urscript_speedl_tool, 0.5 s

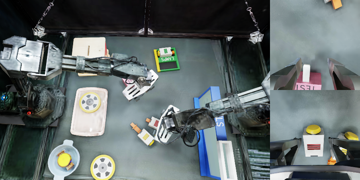R 98 759 126, -16 98 7, -46 -1 -89, 57. L 23 710 253, 1 100 4, -77 3 -63, 43. Camera 784, -1 93 36, 100 1 0

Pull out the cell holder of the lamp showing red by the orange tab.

speedl(in_tool([0.000, 0.000, 0.000, 0.00, 0.00, 0.00]), a=5) # right
rq_move(27) # right
speedl(in_tool([0.074, 0.046, 0.018, 0.07, 0.51, -0.40]), a=5) # left
rq_move(79) # left
